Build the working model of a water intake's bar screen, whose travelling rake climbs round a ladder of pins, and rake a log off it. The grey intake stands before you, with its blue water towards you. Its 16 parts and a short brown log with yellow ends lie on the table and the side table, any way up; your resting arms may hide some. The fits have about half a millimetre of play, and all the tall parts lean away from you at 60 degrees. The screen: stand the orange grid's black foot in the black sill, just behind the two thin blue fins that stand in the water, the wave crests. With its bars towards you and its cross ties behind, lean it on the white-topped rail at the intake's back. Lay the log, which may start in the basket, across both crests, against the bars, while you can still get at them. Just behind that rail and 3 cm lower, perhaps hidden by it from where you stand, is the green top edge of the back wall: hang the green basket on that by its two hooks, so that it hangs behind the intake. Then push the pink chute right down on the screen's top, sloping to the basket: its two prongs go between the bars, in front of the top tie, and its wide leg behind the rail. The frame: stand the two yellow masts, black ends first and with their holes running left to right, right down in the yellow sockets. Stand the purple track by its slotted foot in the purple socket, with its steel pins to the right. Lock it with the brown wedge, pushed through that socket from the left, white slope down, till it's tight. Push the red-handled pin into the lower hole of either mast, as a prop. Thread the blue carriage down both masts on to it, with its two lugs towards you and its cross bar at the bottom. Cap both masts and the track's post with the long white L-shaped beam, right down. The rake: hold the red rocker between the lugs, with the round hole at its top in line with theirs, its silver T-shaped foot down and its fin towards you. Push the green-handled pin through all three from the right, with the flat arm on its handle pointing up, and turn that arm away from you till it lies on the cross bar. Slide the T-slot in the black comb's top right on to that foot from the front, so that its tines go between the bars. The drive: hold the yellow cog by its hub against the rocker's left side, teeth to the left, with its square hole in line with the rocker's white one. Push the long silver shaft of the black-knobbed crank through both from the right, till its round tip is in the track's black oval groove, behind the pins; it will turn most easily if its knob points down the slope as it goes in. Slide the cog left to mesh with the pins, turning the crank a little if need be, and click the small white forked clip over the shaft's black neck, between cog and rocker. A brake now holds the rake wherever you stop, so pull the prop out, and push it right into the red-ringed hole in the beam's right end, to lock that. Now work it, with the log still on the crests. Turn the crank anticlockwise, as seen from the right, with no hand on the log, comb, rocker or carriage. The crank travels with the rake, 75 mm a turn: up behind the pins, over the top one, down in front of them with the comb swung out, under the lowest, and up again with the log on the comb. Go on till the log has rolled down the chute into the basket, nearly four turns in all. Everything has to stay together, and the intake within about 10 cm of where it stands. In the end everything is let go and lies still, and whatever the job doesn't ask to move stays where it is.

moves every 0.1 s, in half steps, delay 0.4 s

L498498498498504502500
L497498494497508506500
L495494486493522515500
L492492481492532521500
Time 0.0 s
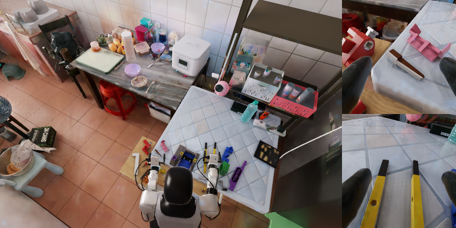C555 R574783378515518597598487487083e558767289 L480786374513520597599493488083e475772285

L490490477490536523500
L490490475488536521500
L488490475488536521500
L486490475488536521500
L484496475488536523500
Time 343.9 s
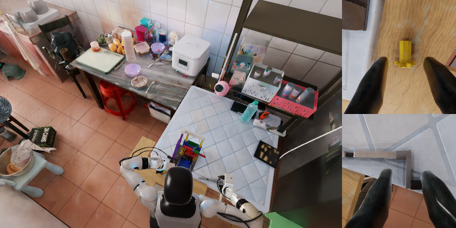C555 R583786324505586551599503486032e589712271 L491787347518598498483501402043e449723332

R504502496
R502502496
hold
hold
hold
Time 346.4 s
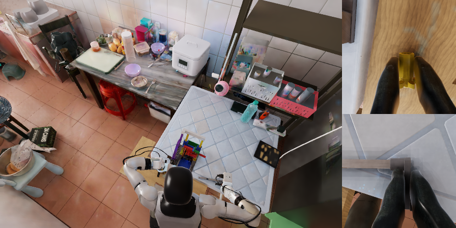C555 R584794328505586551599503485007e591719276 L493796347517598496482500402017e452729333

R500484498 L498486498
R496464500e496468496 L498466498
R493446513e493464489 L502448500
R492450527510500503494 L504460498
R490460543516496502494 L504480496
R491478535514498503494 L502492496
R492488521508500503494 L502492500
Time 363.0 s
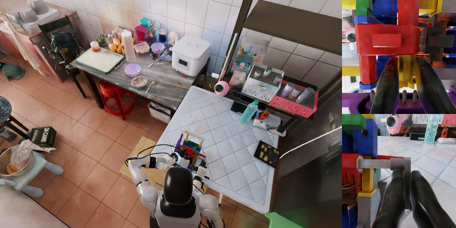C555 R555770356540508591591501459007e561764274 L527766370565557551474579445017e458727337

R496500502 L483500516504496502490
R496500502 L483500516
L483500516502494502490
R498502502 L483500516502494504490
L485502513502494504490
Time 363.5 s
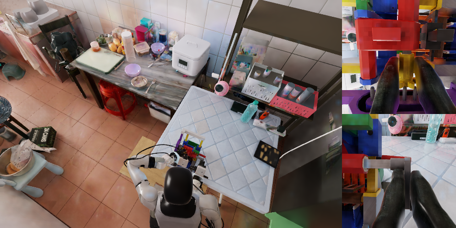C555 R554770357540508591591501460007e560765275 L526766371565557550474579445017e456726336

L485502513502494504490
L487502513502494502490
L487502513502494502490
L489502511502494502490
R504502498 L491502509
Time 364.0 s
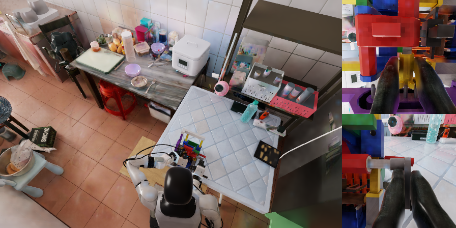C555 R553770357540508591591501459007e559765275 L525766371566556550474580445017e456726336

R504502498 L493500509
R504502498 L493500509
L493500507
L495500507
L496500504
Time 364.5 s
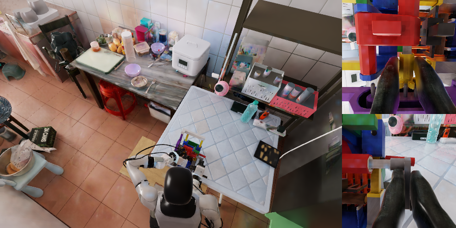C555 R553770357540508591591501459007e559765276 L525766372565556551474580445017e455726336

L498500504
hold
hold
hold
hold
R496498500 L500498500
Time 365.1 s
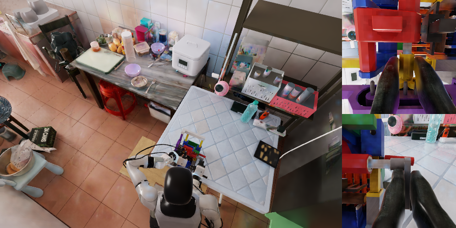C555 R553770357541508591591501459007e559765276 L524766372564557552474580445017e455726336

R492498503 L498498500
R488498503 L496498502
R486498505
R485498507 L498498500
R483500510 L496498500
R483500508 L496498502
R485500507 L496500502
R486498505496496500494 L496500502
R486498505494496503494 L494500503
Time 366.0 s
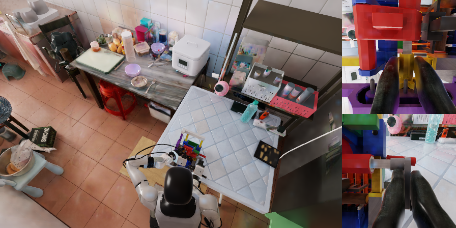C555 R552770357542508590591501458007e558766276 L524766373564556552474580445017e455726336

R486500505500498500494 L496500502
R487502507508498499494 L496500502
R487502507502496500494 L496500502
R488500505494496503494 L496500502
R486500505494496503494 L496500502
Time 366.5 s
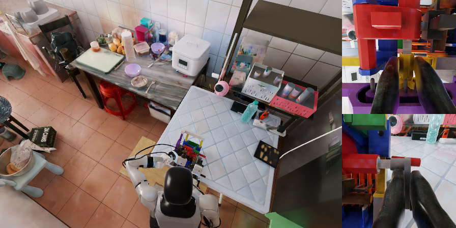C555 R550769358542508590591499458007e557766277 L524766372565556551474580445017e455726336

R486500505498496502494 L496500502
R488500505
R488502505
R488502505
R488502505
